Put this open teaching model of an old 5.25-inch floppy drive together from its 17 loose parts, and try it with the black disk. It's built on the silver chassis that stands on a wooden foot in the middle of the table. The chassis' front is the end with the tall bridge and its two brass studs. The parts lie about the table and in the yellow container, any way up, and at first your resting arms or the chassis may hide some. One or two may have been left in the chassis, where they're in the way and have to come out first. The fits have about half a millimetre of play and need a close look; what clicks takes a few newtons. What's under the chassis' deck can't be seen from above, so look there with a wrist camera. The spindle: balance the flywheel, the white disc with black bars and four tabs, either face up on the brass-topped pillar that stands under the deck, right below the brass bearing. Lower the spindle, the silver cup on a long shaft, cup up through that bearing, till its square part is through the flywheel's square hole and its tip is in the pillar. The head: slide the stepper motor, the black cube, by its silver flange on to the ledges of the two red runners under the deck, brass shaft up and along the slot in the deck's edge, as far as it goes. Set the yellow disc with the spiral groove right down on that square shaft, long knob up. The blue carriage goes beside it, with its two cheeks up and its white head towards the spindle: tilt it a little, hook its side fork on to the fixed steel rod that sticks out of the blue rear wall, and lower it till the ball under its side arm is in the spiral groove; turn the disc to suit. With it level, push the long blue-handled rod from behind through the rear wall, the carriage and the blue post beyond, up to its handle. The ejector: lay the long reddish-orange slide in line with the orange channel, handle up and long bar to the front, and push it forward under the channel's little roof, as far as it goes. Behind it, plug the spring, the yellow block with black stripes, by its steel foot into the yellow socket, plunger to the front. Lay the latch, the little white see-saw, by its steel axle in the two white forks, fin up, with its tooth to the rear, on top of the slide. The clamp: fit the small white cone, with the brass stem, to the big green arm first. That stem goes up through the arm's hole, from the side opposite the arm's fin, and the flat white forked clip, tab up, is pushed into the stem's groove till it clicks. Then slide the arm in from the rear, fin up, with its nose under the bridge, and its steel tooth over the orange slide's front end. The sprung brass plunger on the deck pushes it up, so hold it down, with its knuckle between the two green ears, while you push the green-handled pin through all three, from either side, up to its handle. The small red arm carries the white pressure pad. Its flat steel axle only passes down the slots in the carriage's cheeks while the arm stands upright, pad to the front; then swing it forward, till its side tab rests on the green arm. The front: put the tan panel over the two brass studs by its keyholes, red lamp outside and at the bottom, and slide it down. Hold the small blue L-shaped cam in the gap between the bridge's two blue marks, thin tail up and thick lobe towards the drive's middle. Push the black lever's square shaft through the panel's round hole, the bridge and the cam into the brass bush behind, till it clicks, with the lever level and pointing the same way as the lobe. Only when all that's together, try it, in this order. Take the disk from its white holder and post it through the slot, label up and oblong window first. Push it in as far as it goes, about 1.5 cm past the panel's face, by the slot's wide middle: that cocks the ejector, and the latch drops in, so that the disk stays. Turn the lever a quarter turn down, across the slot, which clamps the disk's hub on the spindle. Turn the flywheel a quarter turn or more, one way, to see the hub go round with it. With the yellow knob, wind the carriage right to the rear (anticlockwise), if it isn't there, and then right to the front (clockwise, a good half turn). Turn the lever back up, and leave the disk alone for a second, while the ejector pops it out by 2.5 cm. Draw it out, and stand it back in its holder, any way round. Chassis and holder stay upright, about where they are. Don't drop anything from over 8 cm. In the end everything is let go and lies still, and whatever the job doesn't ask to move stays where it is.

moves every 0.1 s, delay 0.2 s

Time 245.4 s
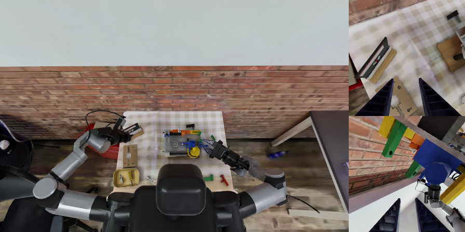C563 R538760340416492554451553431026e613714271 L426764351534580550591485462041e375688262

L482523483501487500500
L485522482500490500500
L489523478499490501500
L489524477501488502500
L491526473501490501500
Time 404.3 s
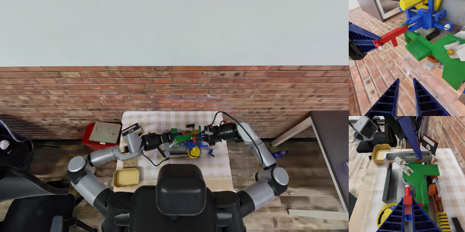C563 R527748339413550498498500600012e610713279 L505747346581548535444581519024e390712288

hold
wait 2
R499502500499501500490
R499504500499502500490
R499504500
R500503500
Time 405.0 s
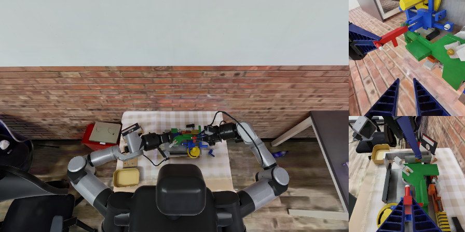C563 R526749339413550499499500600012e610713279 L505747346581548535444581519024e390712288

R500501500
hold
hold
hold
R501501500
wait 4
R500502500500500500504
R500503500
R500504500
R500504500
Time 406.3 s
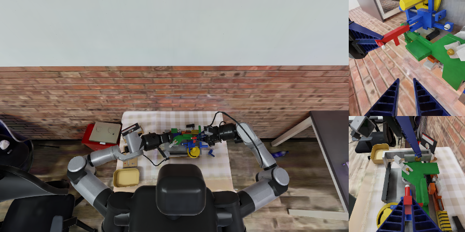C563 R527750339413550499499500600012e610713278 L505747346581548535444581519024e390712288

R500503500
Re501496500
Re501495500
hold
hold
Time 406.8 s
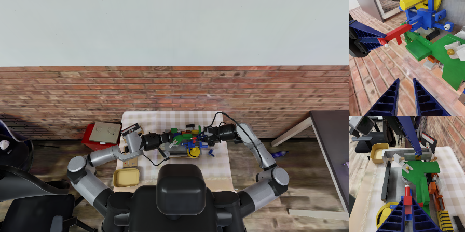C563 R527751339413550499500501600012e610713278 L505747346581548535444581519024e390712288

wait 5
R500501500500500500507
R500503500
R500504500
R500505500
R500505500
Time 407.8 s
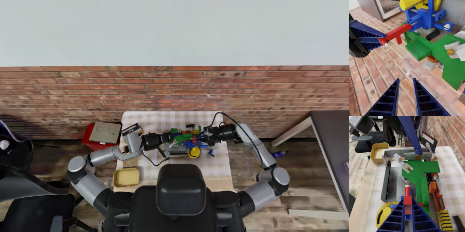C563 R527751339413550499499500600012e610713278 L505747346581548535444581519024e390712288

R500505500
R500504500
R500503500
hold
Re501496499
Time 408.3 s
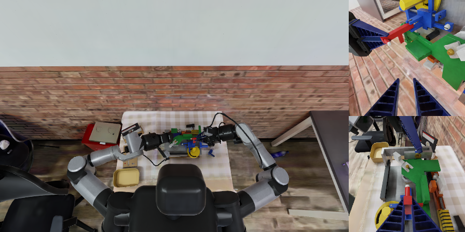C563 R527753339413550499499500600012e610713278 L505747346581548535444581519024e390712288

Re502496499
hold
hold
hold
hold
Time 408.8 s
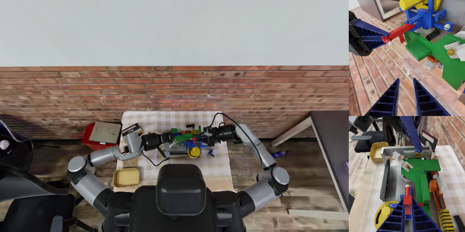C563 R527753339413550500500500600012e610713278 L505747346581548535444581519024e390712288

L500500500500500500520
L500500500500500500520
L500500500500500500511
hold
hold
hold
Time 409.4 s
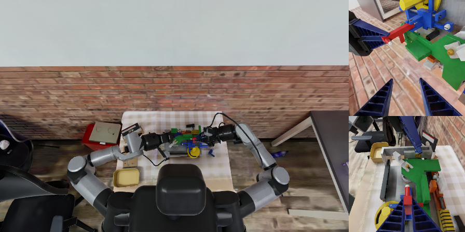C563 R527753339413550499500500600012e610713278 L505747346581548535444581519044e390713288

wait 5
L501500499500500499500e500502499
L502499497498500497500e499504498
L505498493494500494500e499507496
L507496490492499490500e499510494
L507495489490499488500e498513492
L507493487487499485500e498515490
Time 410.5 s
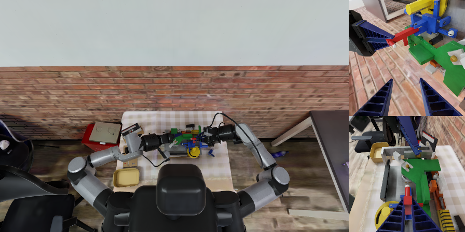C563 R527753339413550499500500600012e610713278 L507746343584543533451586512044e389715286

L506489491486496483500e498517488
L502488496484494481500e498519485
L499484498483493478500e497520483
L492484507482490478500e497520480
L485485513481488477500e497521477
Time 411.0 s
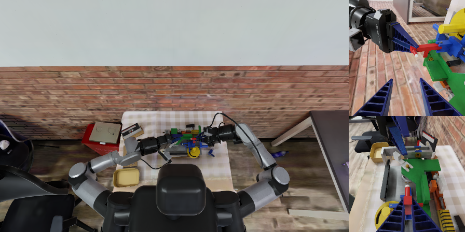C563 R527753339413550499500500600012e610713278 L509740339593521531484597485044e388724279

L477488520481485476500e497520474
L467496527480481477500e497519472
L457504532478479478500e498518469
L449512532478477479500e499517467
L440523532478474481500e499515465
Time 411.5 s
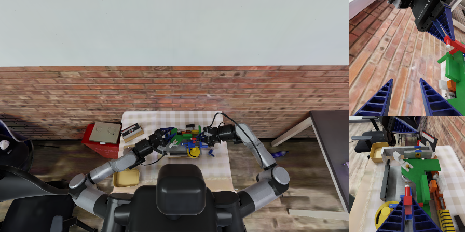C563 R527753339413550499500500600012e610713278 L495736350583496555535581453044e387733265

L432535528476473481500e500513463
L428545521476473484500e501511463
L425555512475472487500e502508463
L425562500475473488500e502505463
L427565488476474489500e503503464
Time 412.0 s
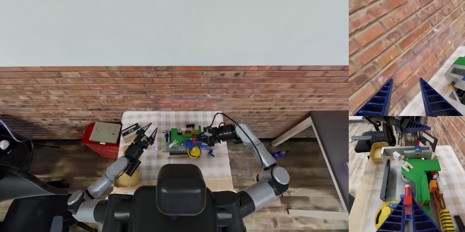C563 R527753339413550499500500600012e610713278 L459755362546506589580541456044e387739247

L430568478476475491500e503501465
L436567469476477493500e504499467
L442563461476479494500e504497469
L450557456478481494500e505496472
L459549455481483495500e505496475
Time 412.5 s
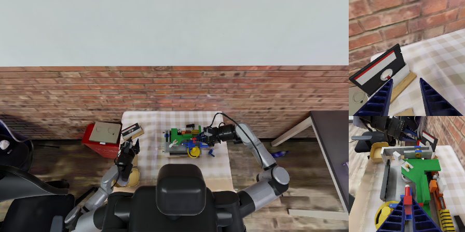C563 R527753339413550499500500600012e610713278 L424790349509543590598512484044e389739230

L466542456483486496500e505495478
L473535459485488497500e504495481
L479527465488490498500e503496485
L487518474491494498500e503497489
L492509485495497499500e502498493
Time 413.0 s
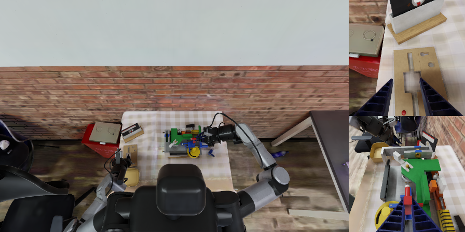C563 R527753339413550499500500600012e610713278 L409811326493568573600502507044e391737220

L496503495e501499497
hold
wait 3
R496500500500500497508
R492500500500500494500
R489501499500500492500
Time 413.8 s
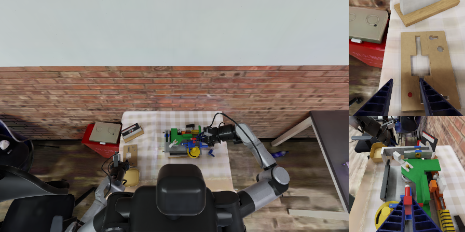C563 R526753340414551500500501600012e610712279 L407813323492571570600502509044e391736218

R488501499500500493500
R488501499501499493500
R488502499501499493500
R488502499500499494500
R488503499500499494500
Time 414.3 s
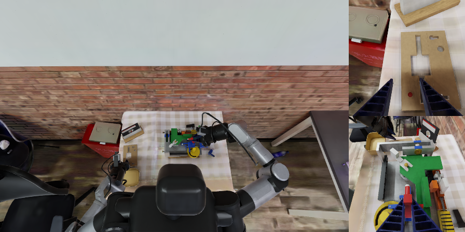C563 R522755340423563501501500600012e608708283 L407813323492571570600502510044e391737218

R488503498500499493500
R489503498500499493500
R492501498500498497500
R493502498500498497500
R493503499500500496500
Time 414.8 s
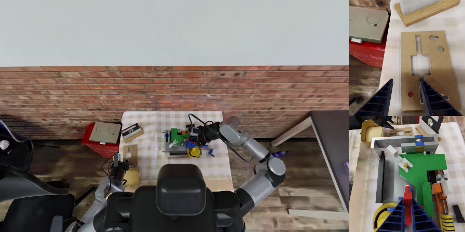C563 R517757340430572500500500600012e605706288 L407813323492571570600502510044e391737218

R492503499500499496500
R493503499500499496500
R494503499500500496500
R494502498500499497500
R494502498500499498500
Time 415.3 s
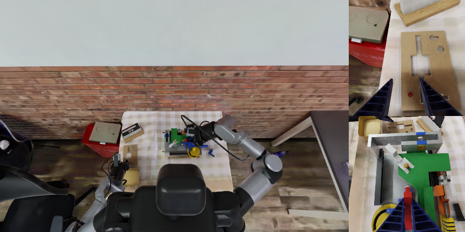C563 R515760340436577500501500600012e602706292 L407813323492571570600502510044e391737218

R495502499500500497500
R495502499500499497500
R495502498500499497500
R495503499500500497500e496493505
R495502499e497493504
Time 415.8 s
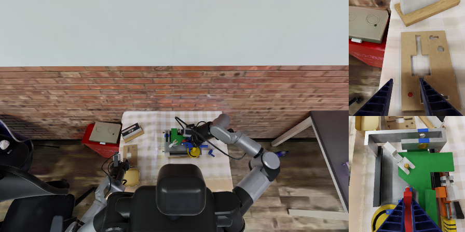C563 R514761340441581500501500600012e600705294 L407813323492571570600502510044e391737218

R497501499500499498500
R497502499500500497500
R495503499500500497500
R495503499500499497500
R496501499
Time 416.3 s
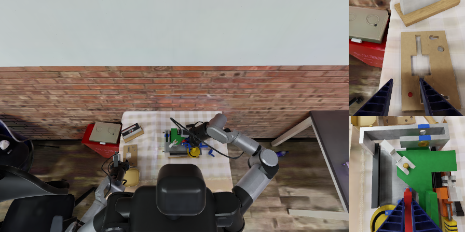C563 R513764340446584501501500600012e598703296 L407813323492571570600502510044e391737218

R497500499
R498499499
R498499499
R498499499
R498499499
R498499499
R498499500
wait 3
R499499500500500500514
R499499500500500500509
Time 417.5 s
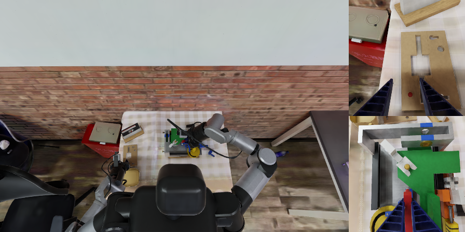C563 R512764339447585500500500600012e597703298 L407813323492571570600502510044e391737218

hold
hold
hold
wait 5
L514500501500500500523
L525500502500500499523
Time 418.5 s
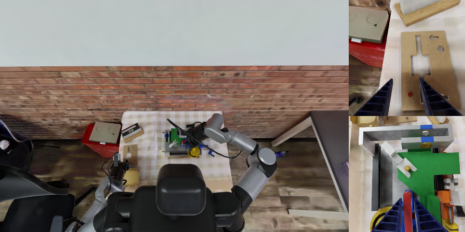C563 R512764339447585500500500600021e597703298 L407813323492571570600502510044e392737218

L523498504501501498512
L517497504
L518498504
L519498504
L515498503
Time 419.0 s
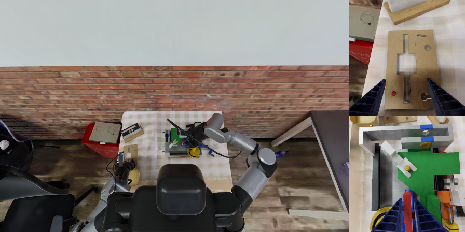C563 R512764339447585500500500600021e597703298 L416814323492571570599501510067e396742218

L512498503
L510498503
L508498503
L508498502
L508498502
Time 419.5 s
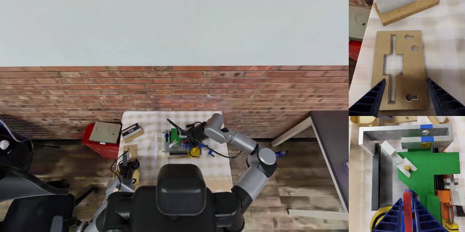C563 R512764339447585500500500600021e597703298 L421814324492571570599501510067e399745219

L508498503
L506498503
L504498502
L502498502
L502498502
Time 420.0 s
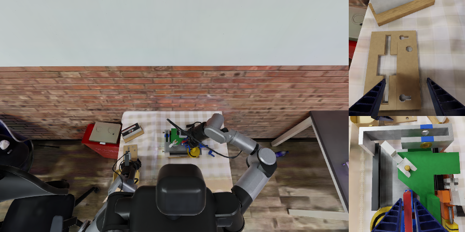C563 R512764339447585500500500600021e597703298 L424814324492571570599501510067e401747219

L502498502
L502498502
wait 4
L499505505499499499500
L499509510
L498511511
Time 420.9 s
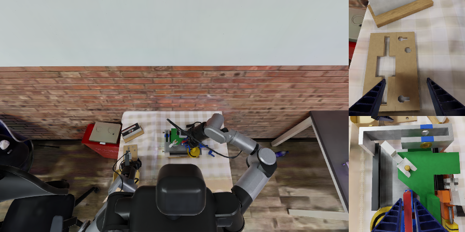C563 R512764339447585500500500600021e597703298 L424814325493571570600500510067e401748220

L499510510
L499508507
L499506506
L499506504
L499506504
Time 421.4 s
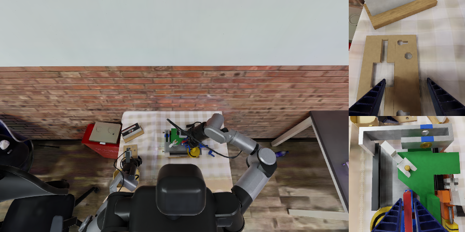C563 R512764339447585500500500600021e597703298 L424818330492571570599500510067e402750225

L500506504
L500504503
L500503503
L499504503
L500504503
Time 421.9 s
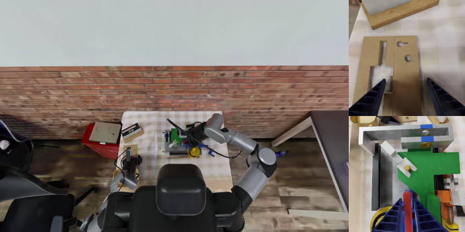C563 R512764339447585500500500600021e597703298 L423820332492571570599500510067e402751227

L500503501500500500464
L500501500500500500464
L499501500500500500479
L499501500500500500489
L499501500500500500489
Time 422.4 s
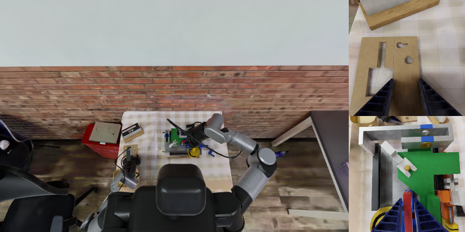C563 R512764339447585500500500600021e597703298 L423821333493571570599500510043e403752227

L499501499500500500489
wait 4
L499490499
L499480499
L510470504501500495490
L521468505501501490490
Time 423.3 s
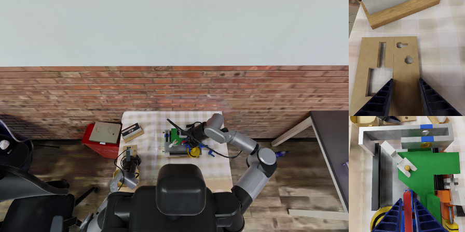C563 R512764339447585500500500600021e597703298 L423818332492572569599500511043e401750227

L526463506502501485490
L528459508503501482490
L526460508503501482490
L524463507502501482490
L520467508502501482490
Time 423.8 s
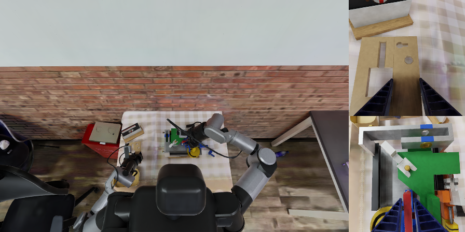C563 R512764339447585500500500600021e597703298 L436801334513570570595472510043e395745228

L518469509503501481490
L515472508502500481490
L513476507502500482490
L513478507502501482490
L512480506501501482490
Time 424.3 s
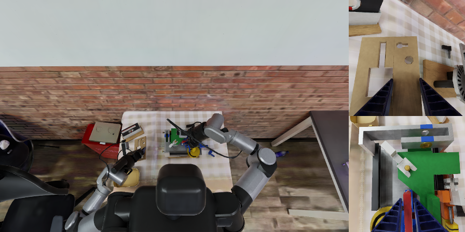C563 R512764339447585500500500600021e597703298 L446786338538558572579439507043e389739230

L511481506502500483490
L512482506502500482490
L514484504501501481490
L514484504501501482490
L515487502500501485490
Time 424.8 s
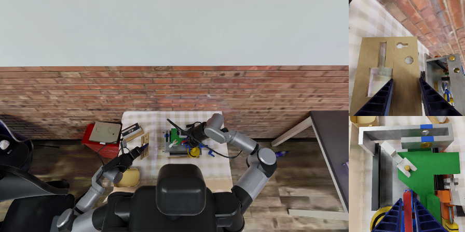C563 R512764339447585500500500600021e597703298 L453776340556539573553415504043e384734232

L510492501500501490490
L512487502502500486490e528538481
L518483502502500482490
L522481500501500480490
L523481499501500482490
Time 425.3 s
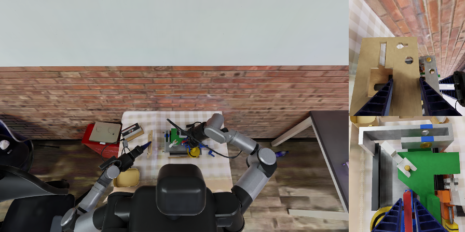C563 R512764339447585500500500600021e597703298 L461770341566521572528404502043e389740231

L525481498501500483490
L521486497501501488490
L515491498501501493490e518512497
L510493499501500495490e513509498
L508493500501500496490
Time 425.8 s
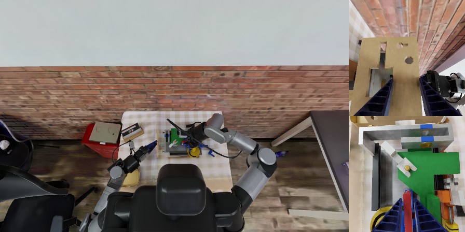C563 R512764339447585500500500600021e597703298 L472763339569503572503400501043e402751227

L508496499
L507497500
L508496500
L508495500
L508495500
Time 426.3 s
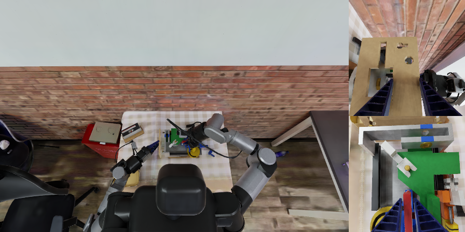C563 R512764339447585500500500600021e597703298 L474763339569501572500400501043e405753227

L506495501
L504496500
L502496500
L502496500
L502496500
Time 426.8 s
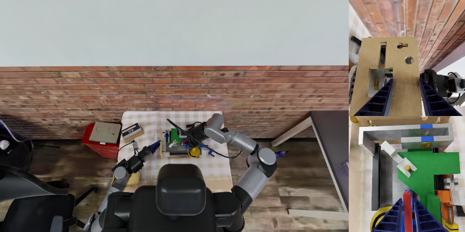C563 R512764339447585500500500600021e597703298 L476762339569500572500400501043e405754228

L502496500
L502497500
L501498500
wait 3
L500500501
L500500502500501501490
L500500501
L501501500
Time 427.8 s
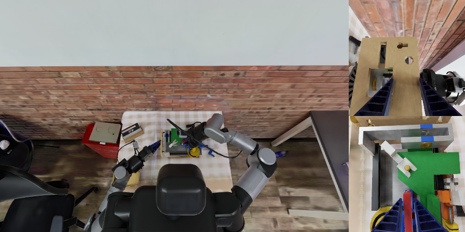C563 R512764339447585500500500600021e597703298 L477761340570500572500400500043e405754228

L502501500
L502500500
L502500500
L503501500
L503501500
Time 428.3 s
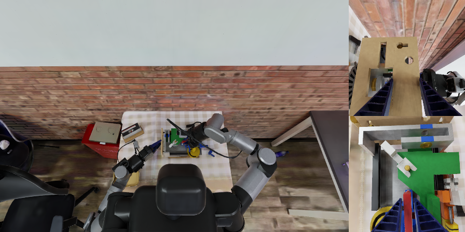C563 R512764339447585500500500600021e597703298 L478761340570500572500400500043e405754229

L503500500
hold
hold
hold
hold
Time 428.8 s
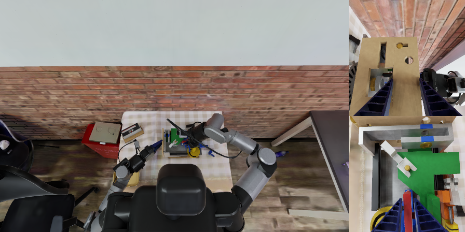C563 R512764339447585500500500600021e597703298 L479761340570500572500400500043e405754230

L501501500
L503501500
L504500500
L504500500
L503500500
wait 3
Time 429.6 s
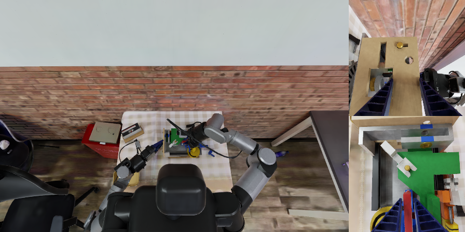C563 R512764339447585500500500600021e597703298 L480761340570500572501400500043e405754230

L500500499
L500501498
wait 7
L500500501
L500501501
hold
hold
hold
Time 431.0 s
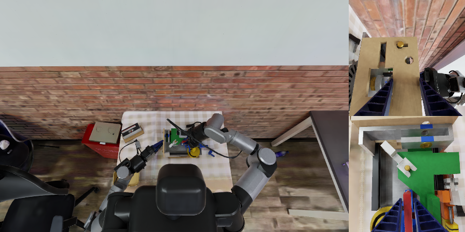C563 R512764339447585500500500600021e597703298 L480762340570500572500400500043e405754230

hold
L499501500
L499503500
L500504500
L500504500
L499503500
L499502500
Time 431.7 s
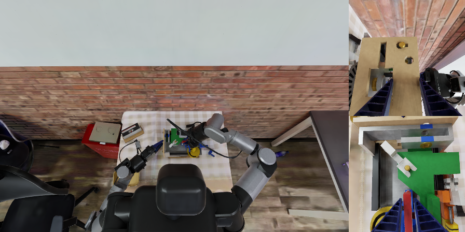C563 R512764339447585500500500600021e597703298 L480762340570500572500400500043e406755230

L499502500
hold
hold
L500503500
L500504500
L500505500
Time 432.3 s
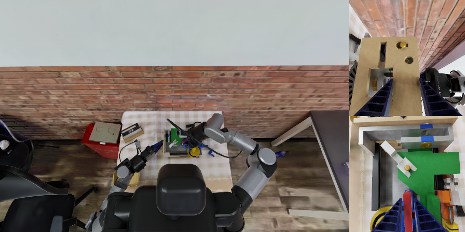C563 R512764339447585500500500600021e597703298 L480763340570500571501400500043e407755230

L499506500
L499505500
L500502500
L500502500
L500502500
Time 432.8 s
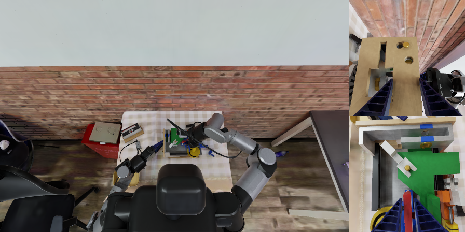C563 R512764339447585500500500600021e597703298 L480764340570500571500400500043e408755229

L500502500
L500502500
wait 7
L500502500500500500514
L500502500500500500509
hold
hold
hold
hold
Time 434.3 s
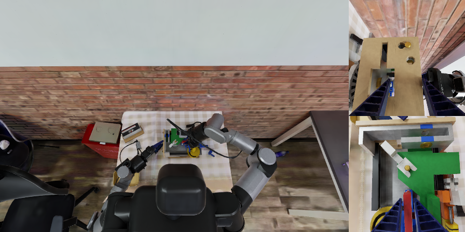C563 R512764339447585500500500600021e597703297 L480765340570500571500400500051e408756229

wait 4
R503495500
R507490500
R508487501
R504491500
R504492500
R507490500500501501500
R509488502e507485494
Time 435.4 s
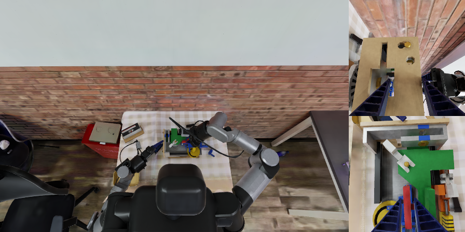C563 R515760339447585500500500600021e599700296 L480765340570500571500400500051e408756229

R508491501e505486496
R509493503500502500500
R510493504500503501500
R512492505500504501500
R512493504499504501500
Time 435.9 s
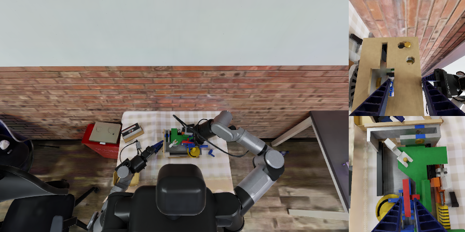C563 R520754340446584502503500600021e601696294 L480765340570500571500400500051e408756229

R512493504499503502500
R512493504500503502500
R511494504500503501500e505490493
R510495505500503501500e504491494
R512496507500504501500
